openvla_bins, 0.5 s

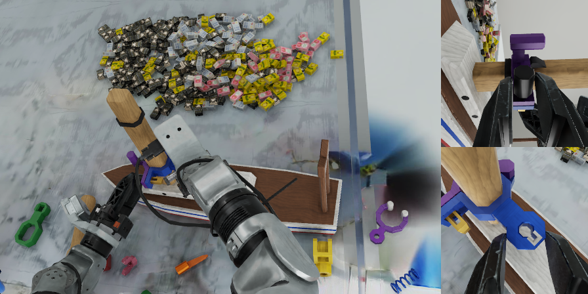R -52 34 752, -22 -6 97, 83 -54 16, 30. L -145 59 764, 42 -80 42, -19 -53 -83, 16. Camera 717, -21 -55 -81

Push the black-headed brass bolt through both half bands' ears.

128 128 128 128 128 128 0 126 128 129 128 126 127 116
